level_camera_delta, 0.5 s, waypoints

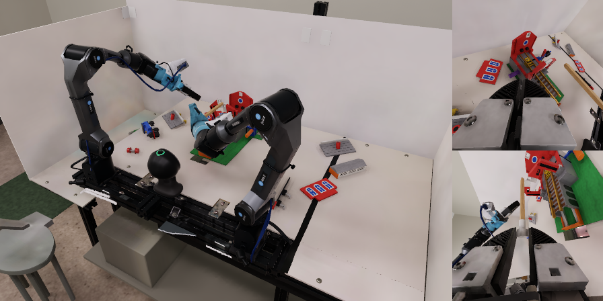R -94 523 919, -20 25 95, 33 93 -18, 22. L -116 537 1137, 80 59 10, 34 -31 -89, 0. Camera 840, 0 57 82, 100 0 0

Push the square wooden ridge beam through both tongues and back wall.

R505522511498498500478 L518540490490505488500
